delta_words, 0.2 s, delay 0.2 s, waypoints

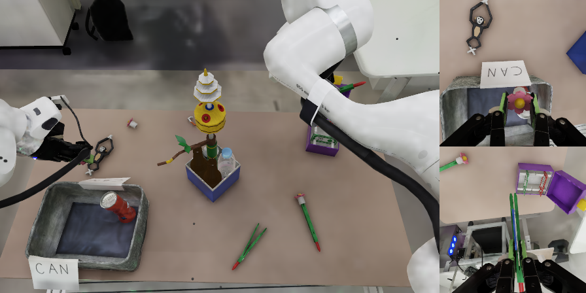R 274 602 521, 41 91 2, 3 -4 100, 9. L -351 722 393, 29 93 21, 96 -28 -6, 33. Camera 952, 0 86 51, 100 0 0

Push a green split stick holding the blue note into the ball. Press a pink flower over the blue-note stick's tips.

R left 25 up 25 near 25 tipaway 3 ccw 3 tipleft 11 close 9 L right 50 up 40 near 20 tipaway 3 tipright 4 close 33
